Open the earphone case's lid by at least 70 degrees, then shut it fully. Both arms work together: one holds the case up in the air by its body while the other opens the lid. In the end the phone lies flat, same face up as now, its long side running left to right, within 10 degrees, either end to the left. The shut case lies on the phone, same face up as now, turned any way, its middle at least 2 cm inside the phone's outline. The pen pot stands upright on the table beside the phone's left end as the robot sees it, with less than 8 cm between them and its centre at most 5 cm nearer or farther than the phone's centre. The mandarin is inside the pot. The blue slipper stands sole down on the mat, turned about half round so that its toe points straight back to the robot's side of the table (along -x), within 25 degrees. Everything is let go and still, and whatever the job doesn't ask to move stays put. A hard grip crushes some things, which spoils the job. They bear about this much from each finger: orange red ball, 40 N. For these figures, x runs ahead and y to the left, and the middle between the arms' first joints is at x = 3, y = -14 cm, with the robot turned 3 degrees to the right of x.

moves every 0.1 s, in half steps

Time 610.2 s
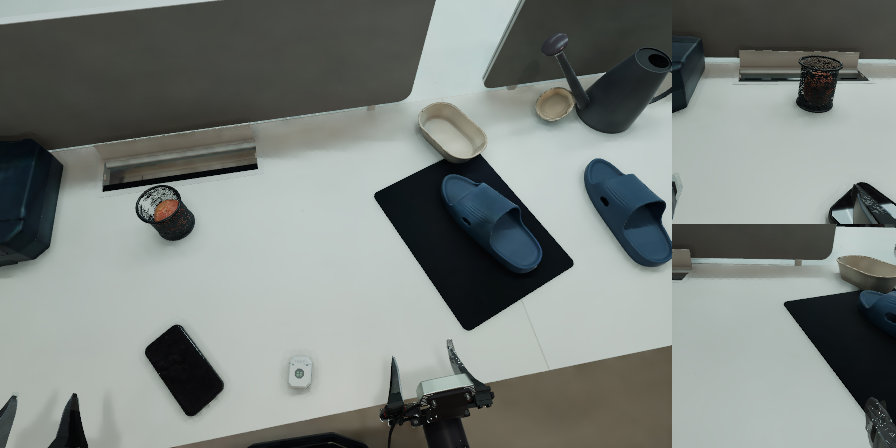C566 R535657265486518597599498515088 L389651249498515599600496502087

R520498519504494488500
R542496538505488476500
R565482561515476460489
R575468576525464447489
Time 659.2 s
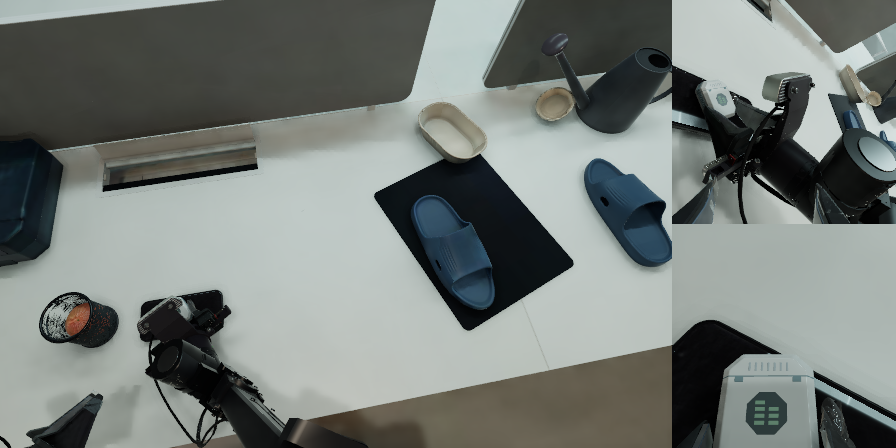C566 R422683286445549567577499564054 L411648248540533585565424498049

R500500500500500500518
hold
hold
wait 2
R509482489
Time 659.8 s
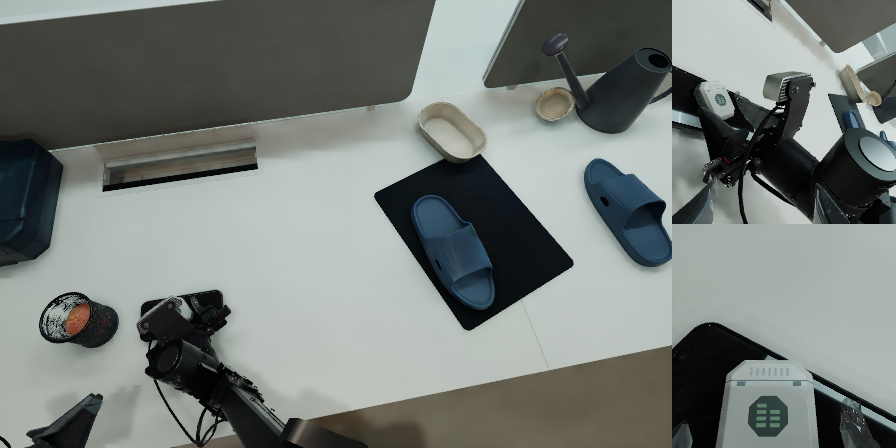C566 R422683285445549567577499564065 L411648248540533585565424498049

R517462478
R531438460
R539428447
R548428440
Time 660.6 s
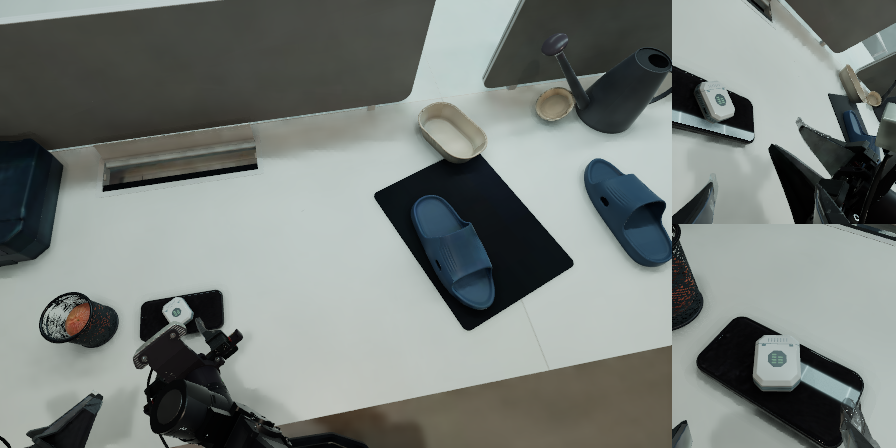C566 R433663271444549567576498565065 L411648248540533585565424498049

R506506499
R504504501
R504504501
R504502501
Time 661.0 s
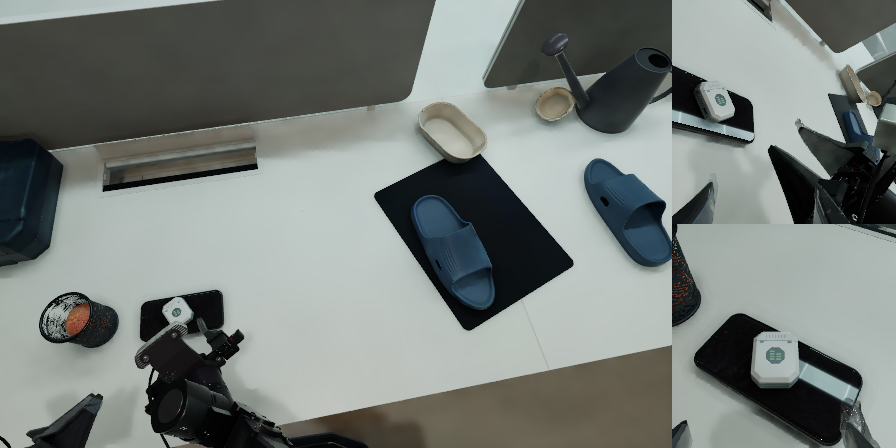C566 R434664271444549567576498565065 L411648248540533585565424498049

hold
hold
hold
hold
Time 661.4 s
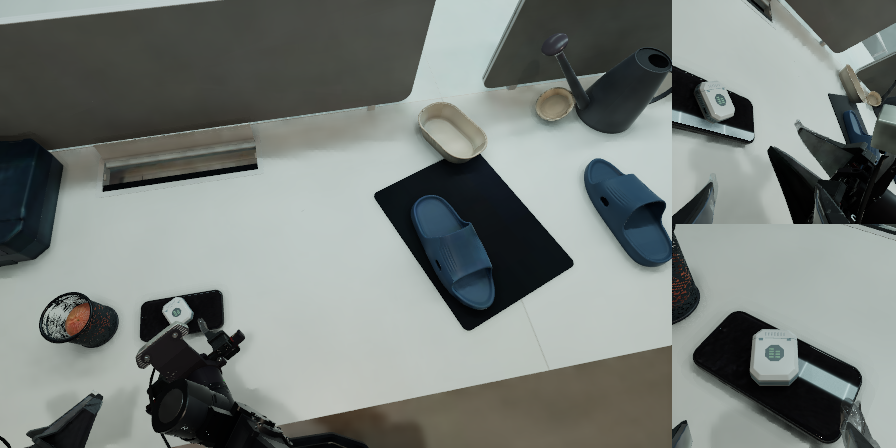C566 R434664271445550567576498564065 L411648248540533585565424498049

hold
hold
hold
hold
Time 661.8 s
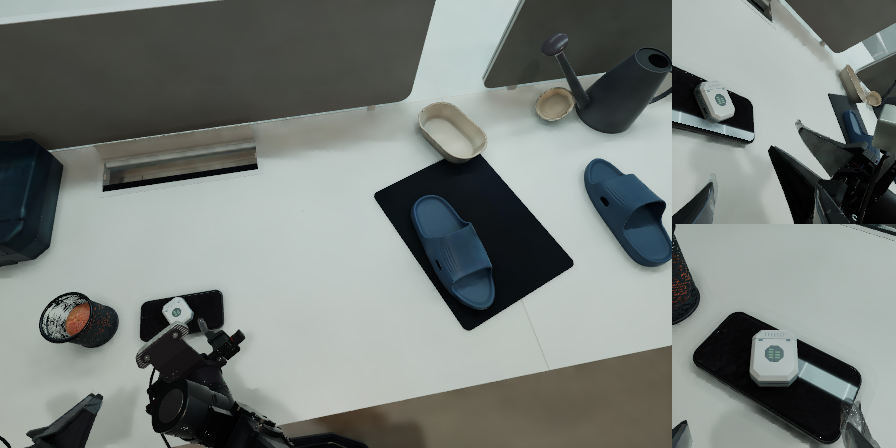C566 R434664271445549567576498564065 L411648248540533585565424498049

hold
hold
hold
hold
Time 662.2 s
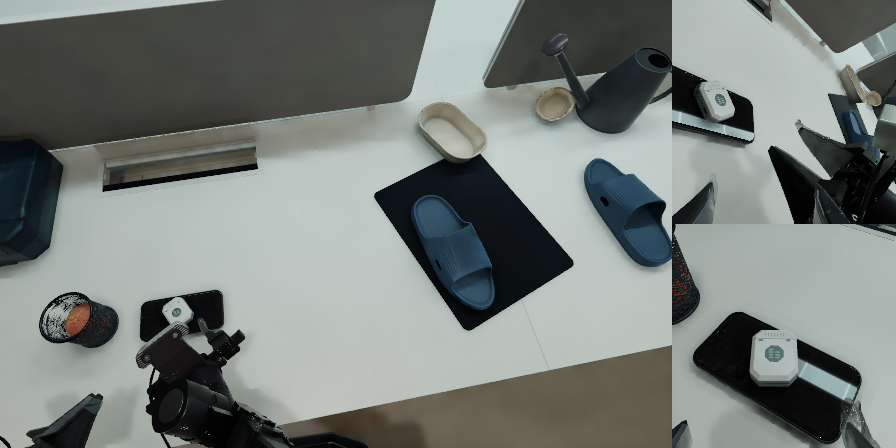C566 R434664271445549567576498564065 L411648248540533585565424498049

done
